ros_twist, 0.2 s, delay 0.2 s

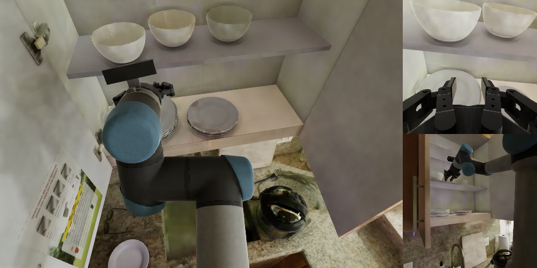R 613 31 1109, 90 -7 -42, -2 -99 11, 38. Camera 147 5 1455, 63 -16 -76, -24 -97 0

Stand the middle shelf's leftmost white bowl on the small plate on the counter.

twist: {linear: {x: 0.137, y: -0.003, z: 0.182}, angular: {x: 0.51, y: 0.04, z: -0.51}}
gripper: {position: 0.038}
